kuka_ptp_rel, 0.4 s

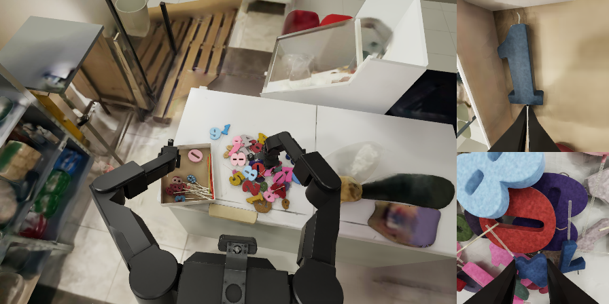R joints -72 15 84 -41 -52 73 62, 533 -137 33, -8 -2 -100, 98 19 -8, 32. L joints 68 -43 -95 80 81 48 -70, 488 342 14, 2 24 -97, 10 -97 -24, 1. Camera 6 22 1140, 46 3 -89, 8 -100 1

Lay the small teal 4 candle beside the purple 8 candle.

R: PTP_REL {A1 -4.49, A2 0.63, A3 4.46, A4 1.16, A5 -5.72, A6 1.65, A7 0.18}
R: GRIP(26.4)
L: PTP_REL {A1 6.45, A2 -1.58, A3 -3.51, A4 4.39, A5 2.07, A6 1.79, A7 -3.01}
L: GRIP(0.0)
